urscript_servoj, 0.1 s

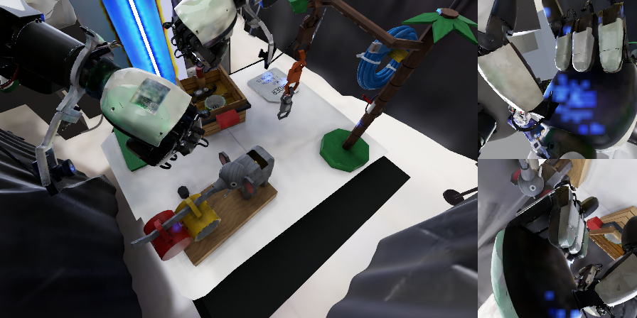R joints -23 -51 54 -112 -2 52, 421 -135 94, -19 26 -95, -87 -49 4, 42, tips 13 105 79, 15 37 83, 15 73 13, 34 72 4, 50 73 -9. L joints 21 -64 58 101 -46 -28, 272 21 115, -75 -4 -66, 3 -100 3, 34, tips 35 -105 68, 35 -44 70, 19 -73 9, 32 -72 -5, 47 -70 -19. Camera 668 -182 402, -41 33 -85, 60 80 2
servoj([-0.3996, -0.8912, 0.9502, -1.9508, -0.0282, 0.9015]) # right
rq_move(147) # right
set_thumb([0.013, 0.105, 0.079]) # right
set_index([0.015, 0.037, 0.083]) # right
set_middle([0.015, 0.073, 0.013]) # right
set_ring([0.034, 0.072, 0.004]) # right
set_little([0.050, 0.073, -0.009]) # right
servoj([0.3649, -1.1252, 1.0180, 1.7626, -0.8047, -0.4832]) # left
rq_move(164) # left
set_thumb([0.035, -0.105, 0.068]) # left
set_index([0.035, -0.044, 0.070]) # left
set_middle([0.019, -0.073, 0.009]) # left
set_ring([0.032, -0.072, -0.005]) # left
set_little([0.047, -0.070, -0.019]) # left

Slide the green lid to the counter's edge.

servoj([-0.5017, -0.8375, 0.8705, -2.0129, -0.1853, 1.0934]) # right
rq_move(130) # right
set_index([0.015, 0.038, 0.083]) # right
servoj([0.3206, -1.1601, 1.0403, 1.8595, -0.8951, -0.5308]) # left
rq_move(172) # left
